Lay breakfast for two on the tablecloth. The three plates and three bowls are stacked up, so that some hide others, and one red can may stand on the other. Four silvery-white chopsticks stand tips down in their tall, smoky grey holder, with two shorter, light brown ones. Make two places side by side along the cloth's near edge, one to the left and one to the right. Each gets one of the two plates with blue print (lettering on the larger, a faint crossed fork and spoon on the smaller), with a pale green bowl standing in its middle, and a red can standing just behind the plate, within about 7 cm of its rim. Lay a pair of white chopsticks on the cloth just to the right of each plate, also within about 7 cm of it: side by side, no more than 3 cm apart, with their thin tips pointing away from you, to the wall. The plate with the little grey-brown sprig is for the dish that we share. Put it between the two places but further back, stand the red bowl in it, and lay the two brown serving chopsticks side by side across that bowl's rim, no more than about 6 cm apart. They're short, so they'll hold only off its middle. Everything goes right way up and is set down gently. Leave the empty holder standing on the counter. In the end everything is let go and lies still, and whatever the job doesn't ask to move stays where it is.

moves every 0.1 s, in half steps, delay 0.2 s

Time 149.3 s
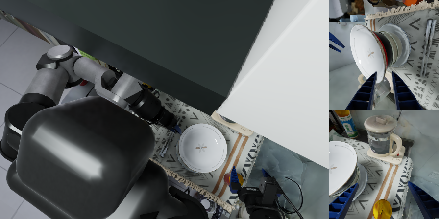C573 R578692251507560580599502490102e519646158 L514691285559573466437568537030e415654337

L518520488
L519520490
L518520490
L513518491
L511516492
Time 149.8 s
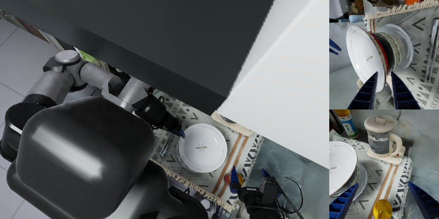C573 R578692251507560580599502490102e519646158 L518697283559573466437568537026e418657335

L509508495500500500474
L504504498498500501474
L500500500500500500487
hold
hold
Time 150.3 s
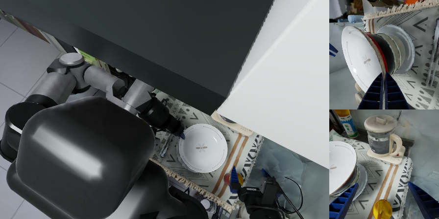C573 R578692251507560580599502490102e519646158 L520699282559573466437568537003e420659334

hold
L502480499
L502466499
L500440521
L496426543
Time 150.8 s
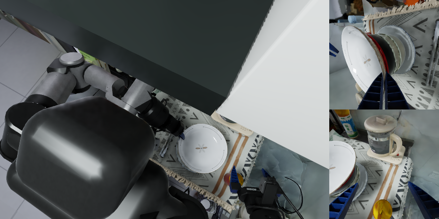C573 R578692251507560580599502490102e519646158 L519696281559573466437568537003e420656335

L493422575
L489426593
L488432604
L490432599
L492446577
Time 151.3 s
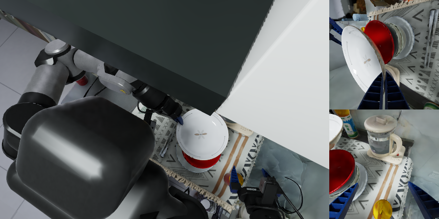C573 R578692251507560580599502490102e519646158 L516677300558573465437568538003e415645341

L494456560
L498476530
L501490515
hold
hold
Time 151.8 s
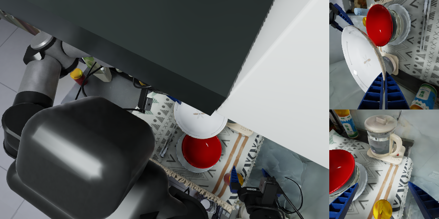C573 R578692251507560580599502490102e519646158 L514671310559573466437568537003e411640343

L502504504498496501498e500500500
L503518510500490504498e499504498
L504538520502484508498e499508498
L503556526501478511498e498512496
L504570532501470511498e498514496
L501580536504466512498e497516495
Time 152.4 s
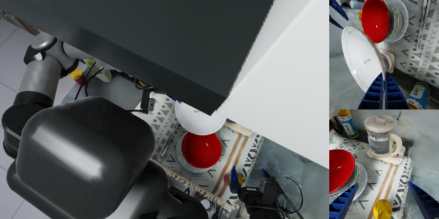C573 R578692251507560580599502490102e519646158 L515679315559577475428564528003e411641342

L498586535504466512498e499518494
L497588533505466509498e499522494
L494586531505464504498e496522493
L490582524504466503498e495522491
L491576516504470500498e495522491
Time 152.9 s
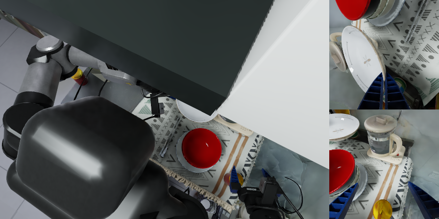C573 R578692251507560580599502490102e519646158 L515701325558582498418558503003e410646341

L491568509503472496498e498522492
L493560499502476495498e495520491
L492552493501482493498e495518491
L493542488500486491498e493516492
L492534486500488491498e494514494
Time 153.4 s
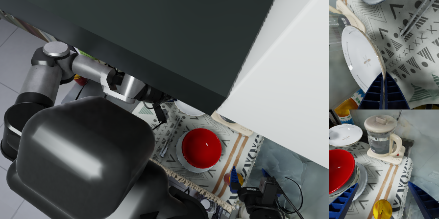C573 R578692251507560580599502490102e519646158 L513716327560579513423562485003e409651339

L496526484500492491498e497512495
L498518483499496494498e497510495
L499510489e498506496
L500502496e500502500
L502498499
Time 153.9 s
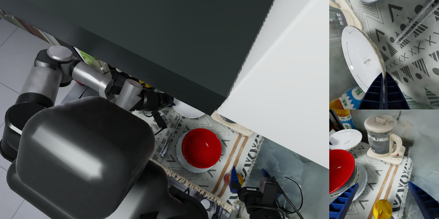C573 R578692251507560580599502490102e519646158 L511722325563576516427565479003e408653338

L504496498
L503496501
L503496501
hold
hold
hold
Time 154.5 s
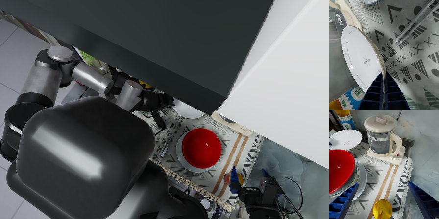C573 R578692251507560580599502490102e519646158 L512721324563576516427565480003e409654337

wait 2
L502512499
L502524499
L497534499
L497524499
L499524498
L500528500
L497534499501498502498
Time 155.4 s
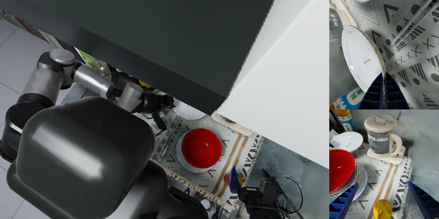C573 R578692251507560580599502490102e519646158 L512726324564575516427566480003e409656336

L497528499
L498528496
L498530501
L497524499e494522485
L497518499e492520486
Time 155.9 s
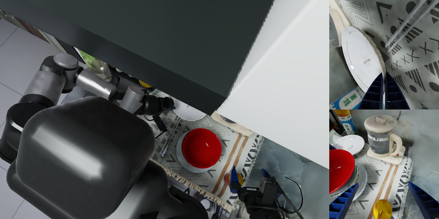C573 R578692251507560580599502490102e519646158 L512734324563576517427566480003e409660333

L500508500500500500520
L498504501500500500520
L498504501500500500514
L496506500
L493508499
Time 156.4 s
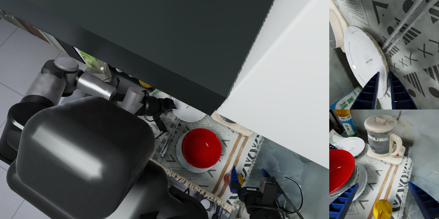C573 R578692251507560580599502490102e519646158 L513734324564575517428567481021e409662332

L493508499
L494506501
L483492498
L472478495
L459464495
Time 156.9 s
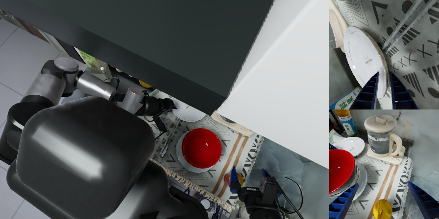C573 R578692251507560580599502490102e519646158 L511733324564575517427566481021e405661333

L451456502
L439452513500498500533
L434448520500498500533
L444460519500500500540
L460470515500500500536e452472496
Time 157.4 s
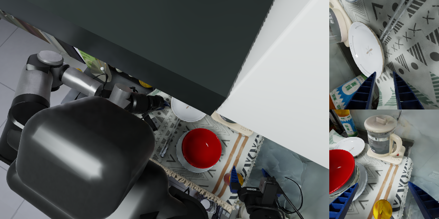C573 R578692251507560580599502490102e519646158 L498723325563575517427566480050e396655335

L481484506500500500524e474492494
L494494501500500500509
hold
hold
hold
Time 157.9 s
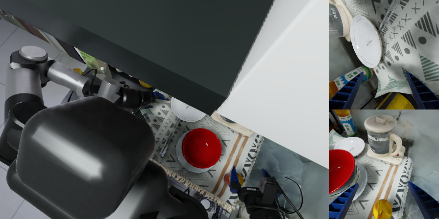C573 R578692251507560580599502490102e519646158 L493720327563575517427566481086e388649335

L493500504e496496500
L473506513504502507500e484486500
L442516522506506515500e470470498
L415520532509510520500e454454495
L389520542510510527500e443438492
L369516544509512529500e437426484
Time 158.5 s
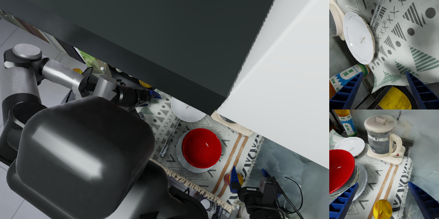C573 R578692251507560580599502490102e519646158 L483722331557580518421560487086e382643334

L356506544510512531500e433414477
L345496541508510532500e435406467
L341484534506510533500e440398455
L341474529507510530500e445394445
L349464523505508527500e454394436
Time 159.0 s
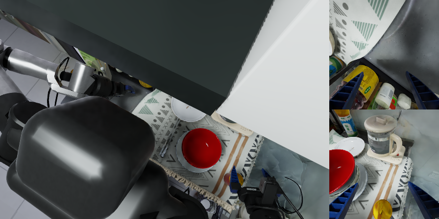C573 R578692251507560580599502490102e519646158 L442722342533593519406533503086e366619325

L359454517504506525500e465396430
L372446512507504521500e475404425
L390444507507502517500e484410424
L403448502506502515500e496422429
L421452502507500512500e502436436
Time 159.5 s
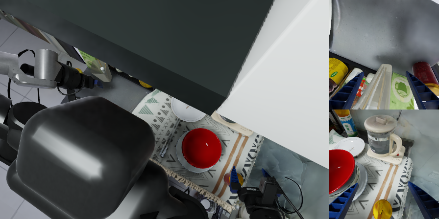C573 R578692251507560580599502490102e519646158 L411711345517596522402515509086e359597310

L438458499506498511500e505450445
L458468498504500507500e506464460
L477482499e506478477
L490494499e502492492
hold
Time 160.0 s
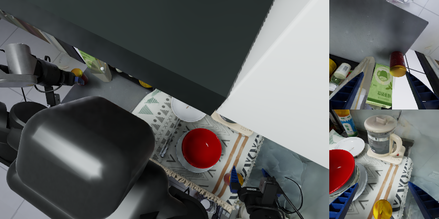C573 R578692251507560580599502490102e519646158 L397701345509596526401507511086e359585298

hold
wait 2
L495506512501502502500e499506510
L485522540501510506500e498522530
L474542569500518509500e498542556
L469554581499518507500e499554562
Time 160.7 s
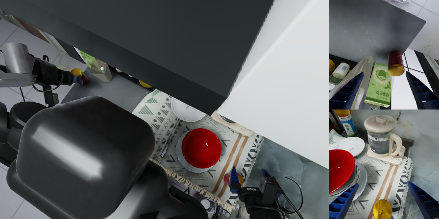C573 R578692251507560580599502490102e519646158 L396703349508596526401505514086e359586300

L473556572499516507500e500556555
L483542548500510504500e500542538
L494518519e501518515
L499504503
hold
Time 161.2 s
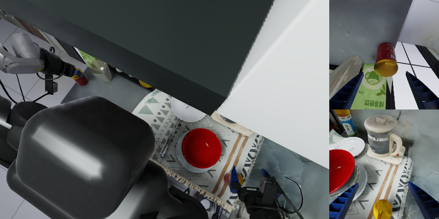C573 R578692251507560580599502490102e519646158 L390713363507597525403500526086e359596311

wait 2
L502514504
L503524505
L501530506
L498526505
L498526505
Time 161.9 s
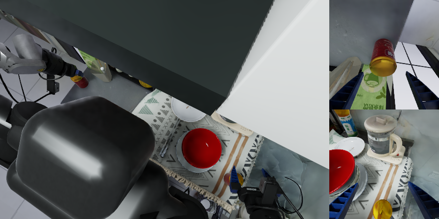C573 R578692251507560580599502490102e519646158 L391717364507596525403500526086e359599313

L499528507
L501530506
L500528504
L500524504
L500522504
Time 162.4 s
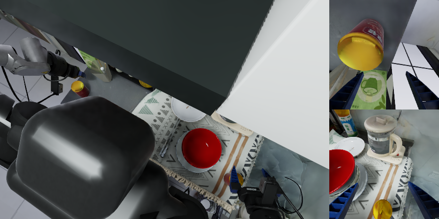C573 R578692251507560580599502490102e519646158 L391723366507596525403500526086e359604316

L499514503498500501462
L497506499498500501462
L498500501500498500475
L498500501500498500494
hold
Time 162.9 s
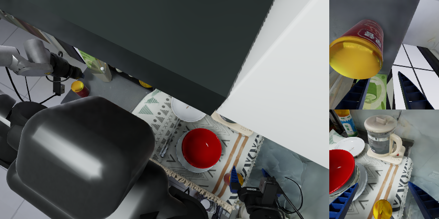C573 R578692251507560580599502490102e519646158 L391726366506597525403500526049e359607317

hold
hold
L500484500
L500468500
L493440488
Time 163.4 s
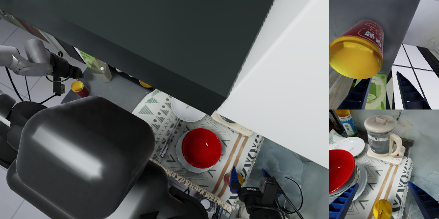C573 R578692251507560580599502490102e519646158 L391725366506597524403500525049e359604315

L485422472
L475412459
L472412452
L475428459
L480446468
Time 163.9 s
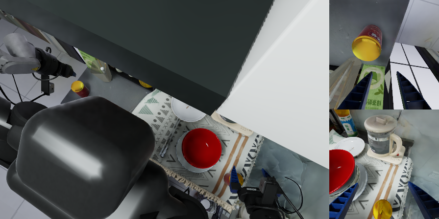C573 R578692251507560580599502490102e519646158 L387707358507597524403500526049e359591306

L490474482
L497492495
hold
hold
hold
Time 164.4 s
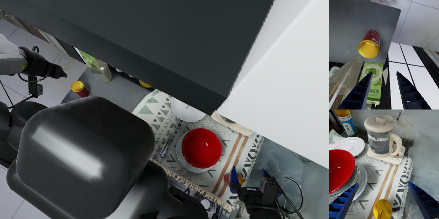C573 R578692251507560580599502490102e519646158 L384700354506597525403500525049e360582298

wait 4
L506508494499502498516
L513518491497504499516
L515526485497504499509
L514520488497504499500
L511518487497504499522
L512518489498504501522
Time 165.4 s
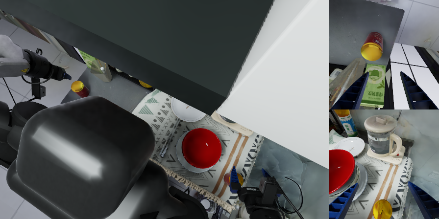C573 R578692251507560580599502490102e519646158 L387703352508597524404501528064e360584300

L513520486496504500513
L511518487
L509516491498502501500
L509514491
L510514490497504499500
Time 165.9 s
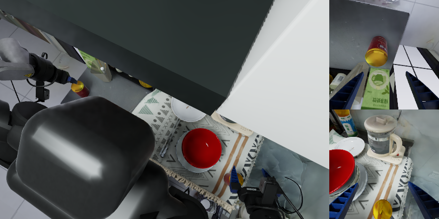C573 R578692251507560580599502490102e519646158 L389707350508597522405500530085e360586302

L509512491
L505510493
L505510493
L504508495
L504506495498502501500
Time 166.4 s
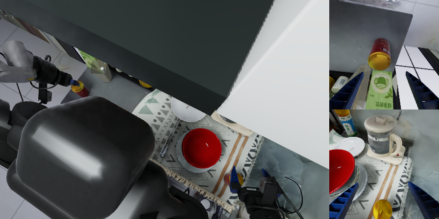C573 R578692251507560580599502490102e519646158 L391709349508597521405501532085e359588304

L504506495
L507508496
L506508494
L503506494498502501500
L504506495
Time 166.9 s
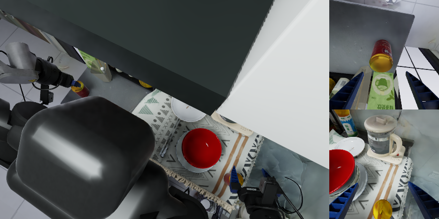C573 R578692251507560580599502490102e519646158 L392711348508597521405501532085e359589305

L505506497
L505506497
L504506495
L503506494498502501500
L503506494
